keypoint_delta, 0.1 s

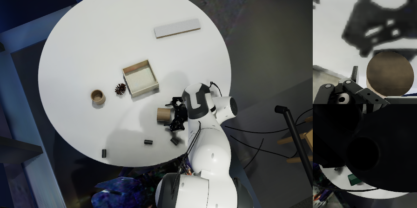R 43 1189 258, -70 72 6, -8 0 -100, 88. Camera 1212, 0 97 25, 100 0 0

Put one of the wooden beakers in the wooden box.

R499496502497498495498499504
